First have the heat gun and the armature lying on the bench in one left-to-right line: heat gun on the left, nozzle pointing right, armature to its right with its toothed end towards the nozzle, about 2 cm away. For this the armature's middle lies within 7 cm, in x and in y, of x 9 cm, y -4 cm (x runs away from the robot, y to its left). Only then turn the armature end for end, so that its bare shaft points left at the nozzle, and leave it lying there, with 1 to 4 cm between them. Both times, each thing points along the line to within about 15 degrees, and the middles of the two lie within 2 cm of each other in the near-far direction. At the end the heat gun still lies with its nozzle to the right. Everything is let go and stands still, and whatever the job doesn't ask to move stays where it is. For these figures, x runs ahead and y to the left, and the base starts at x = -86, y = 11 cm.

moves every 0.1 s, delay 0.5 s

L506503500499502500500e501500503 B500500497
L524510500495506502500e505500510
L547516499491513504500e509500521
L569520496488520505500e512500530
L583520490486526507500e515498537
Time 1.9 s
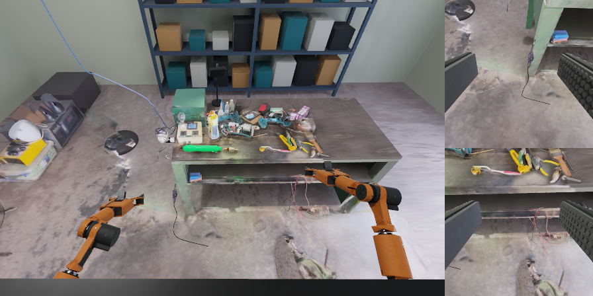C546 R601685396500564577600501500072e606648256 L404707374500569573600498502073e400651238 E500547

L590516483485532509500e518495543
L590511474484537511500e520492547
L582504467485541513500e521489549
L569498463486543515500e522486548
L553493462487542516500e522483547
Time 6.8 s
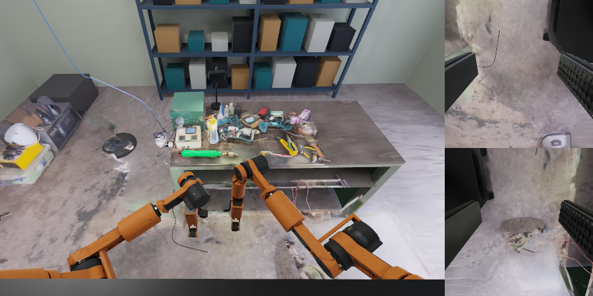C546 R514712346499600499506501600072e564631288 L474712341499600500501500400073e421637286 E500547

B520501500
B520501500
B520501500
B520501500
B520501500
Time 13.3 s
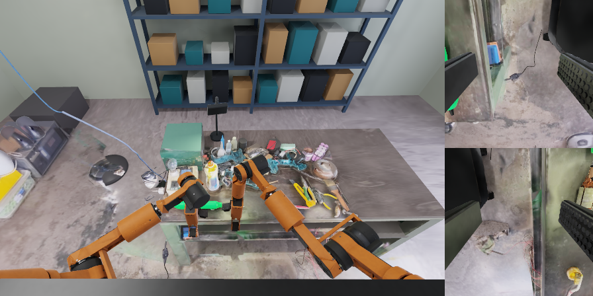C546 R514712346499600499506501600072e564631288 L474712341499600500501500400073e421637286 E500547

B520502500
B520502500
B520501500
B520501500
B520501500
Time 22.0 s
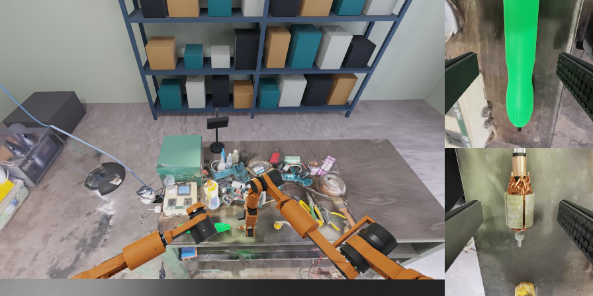C546 R528731348500600500498500600070e575635287 L480720346499596526503526404071e422643274 E500547

L500493498
L499495499
L499495499
L500495498
L500495499e504501496
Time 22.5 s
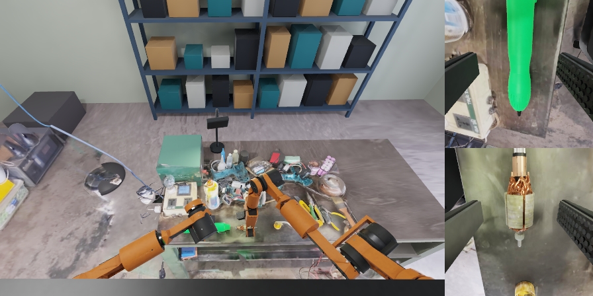C546 R528731348500600500497500600070e575635287 L481713344499596526503526404071e422644274 E500547

L500496499
L500498499
hold
hold
hold
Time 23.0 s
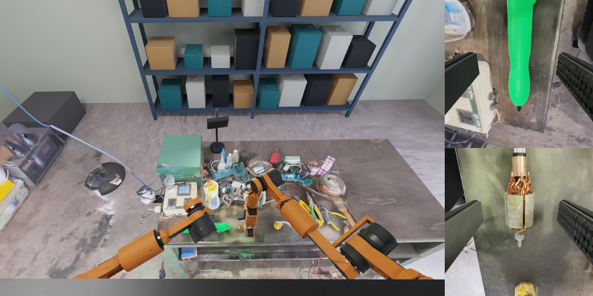C546 R528731348500600500497500600070e575635287 L480711343499596526502526404071e422644273 E500547

hold
R500500500500500500460
R500500500500500500460
R500500500500500500460
R500500500500500500460
R500500501500500500473
R500500500500500500474
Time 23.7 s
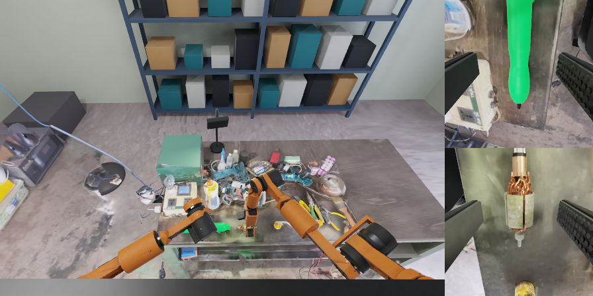C546 R528731348500600500497500600063e575635287 L480710343499596526502526404071e422644272 E500547

R500500500500500500474
R499496500500502500490
R499492500500504500490
R498491500500510500490
R497491502500516500490
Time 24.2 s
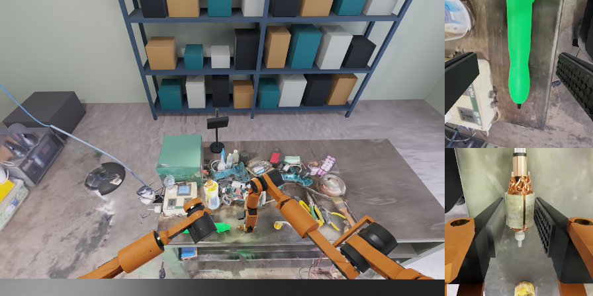C546 R528731348500600500498500600027e575634288 L480710343499596526502526404071e422644272 E500547

R497495501500525500490
R498498500500533500490
R499499499500540500490
R500500499500546500490
R500501499500548501490
R499500500500549501490
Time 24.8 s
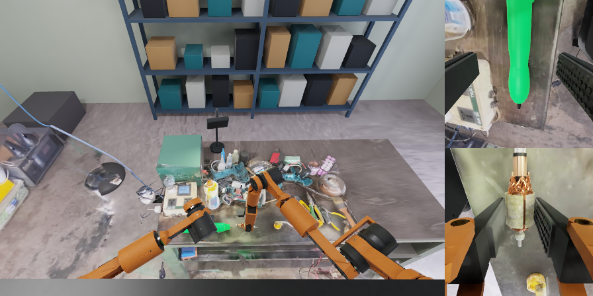C546 R528728349500600500524499597027e574634287 L480710343499596526502526404071e422644272 E500547

R499500500500549500490
R499500499500548500490
R499500499500548500490
R499500500500548501490
R498500500501548501490e497500497
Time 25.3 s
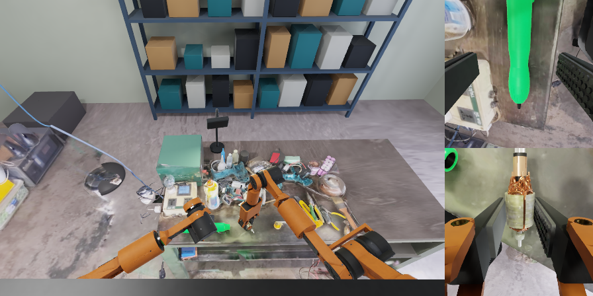C546 R528727349500600500590499543027e570635284 L480710343499596526502526404071e422644272 E500547

R499500499500548500490e497500498
R500500500500548500490
R500500500500548500490
R499500499500541500490
R499499500500535501490
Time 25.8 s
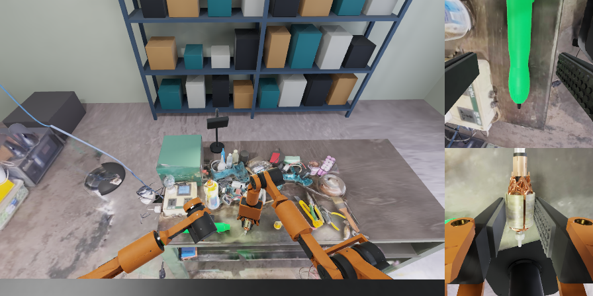C546 R528727349500600500588500452027e565635282 L480710343499596526502526404071e422644272 E500547

R498503500500525501490
R497506501500514500490
R496506501500510500490e503499505
R497503500500507500490e505500504
R500503501500503500490
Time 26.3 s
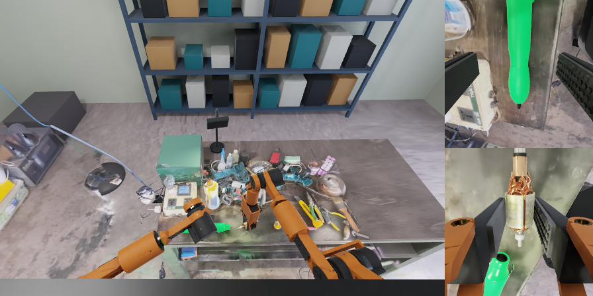C546 R528727349500600500524500403027e562634281 L480710343499596526502526404071e422644272 E500547

R500505500500503500490
R499505500500503500490
R500503500
R500501501
hold
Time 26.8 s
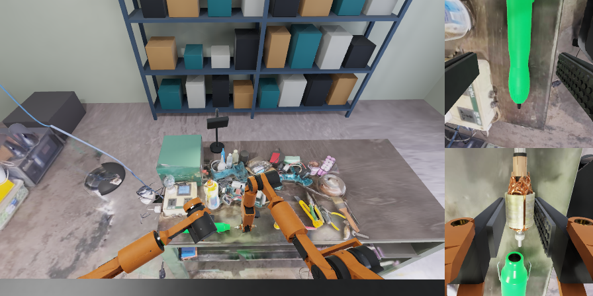C546 R525729348500600500507500400027e562633281 L480710343499596526502526404071e422644272 E500547

hold
hold
hold
R500500499500500500540
R500500500500500500540
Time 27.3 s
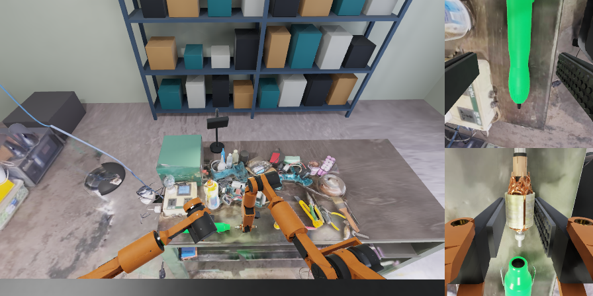C546 R525731348500600500504500400027e562633282 L480710343499596526502526404071e422644272 E500547

R500501500500500500540
R500500500500500500525
R500500500500500500510
hold
hold
hold
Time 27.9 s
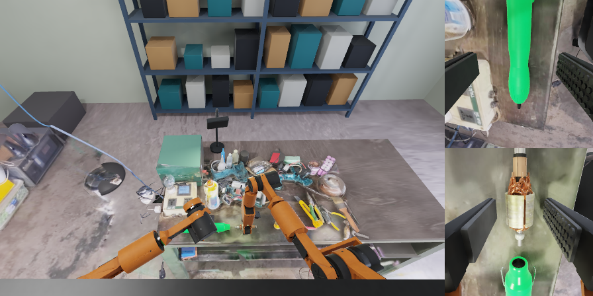C546 R525731348500600500504500400062e562633282 L480710343499596526502526404071e422644272 E500547

hold
R499489500
R499477500
R501465497
R503458493
R506461488
R507465486e512509493
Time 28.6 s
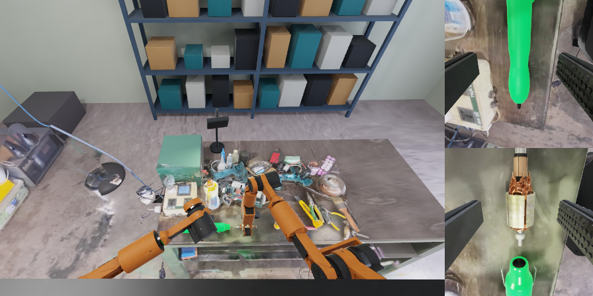C546 R526730348500600500504500400070e562633281 L480710343499596526502526404071e422644272 E500547

R504482491e510506498
R502496498
hold
hold
hold
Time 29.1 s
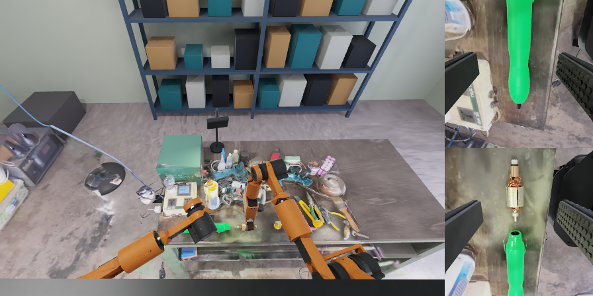C546 R527709345500600500503500400070e562635278 L480710343499596526502526404071e422644272 E500547

hold
hold
hold
hold
hold
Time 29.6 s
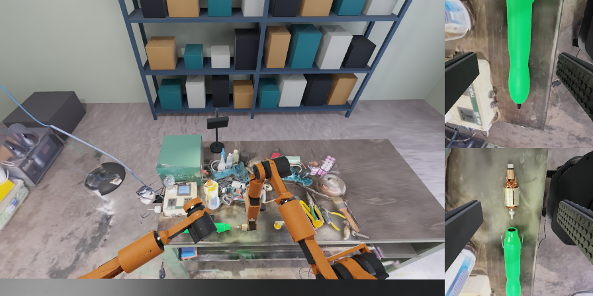C546 R527707345500600501504501400070e564636278 L480710343499596526502526404071e422644272 E500547

hold
hold
hold
hold
hold
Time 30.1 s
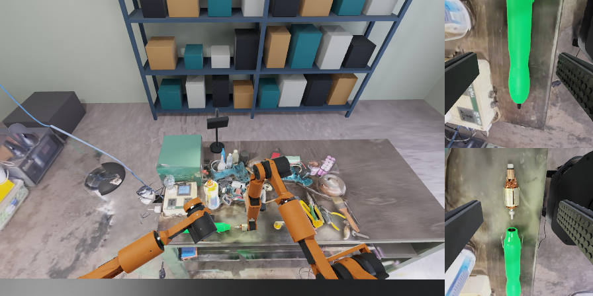C546 R527707345500600501504501400070e564636278 L480710343499596526502526404071e422644272 E500547

done
